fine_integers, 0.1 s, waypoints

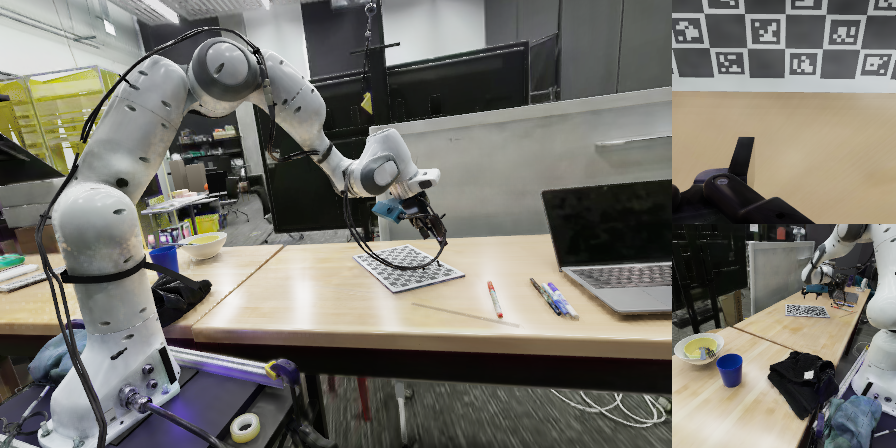R 566 -498 62, 24 -33 -91, 81 59 0, 86. Camera -380 -594 367, 90 37 -23, 35 -93 -12
56590,-49843,6185,12479,24574,-2642,8555

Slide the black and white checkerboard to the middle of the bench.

57350,-50711,4321,12402,24541,-2636,8511
